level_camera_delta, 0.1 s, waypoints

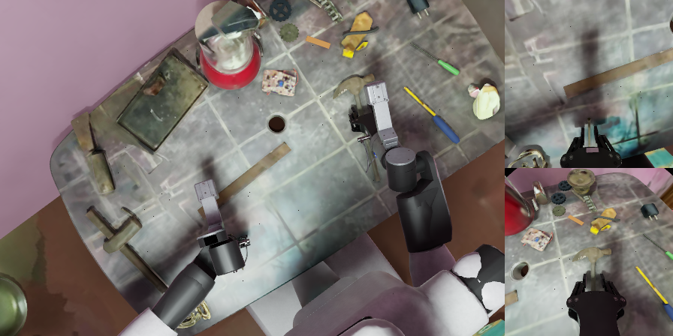R 268 1268 196, -14 80 58, 97 0 23, 33. L -46 1275 -132, 7 100 -6, 94 -4 33, 22. Camera 1298, 0 100 4, 100 0 0

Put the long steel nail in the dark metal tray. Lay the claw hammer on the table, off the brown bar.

R500506500499500500494 L502506498498500499493
